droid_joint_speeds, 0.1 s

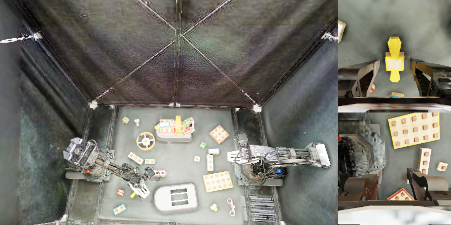R joints -2 -45 45 0 89 88, 1 -334 197, -1 0 -100, 0 100 0, 45. L joints -20 7 39 -14 48 -61, -142 212 18, -14 11 -98, -66 -75 1, 52. Camera -219 19 1228, 44 2 -90, 3 -100 0

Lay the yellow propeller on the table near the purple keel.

[0.00, 0.00, 0.00, 0.00, 0.00, 0.00, 0.13, -0.01, 0.00, 0.00, 0.02, 0.02, -0.04, 0.08]
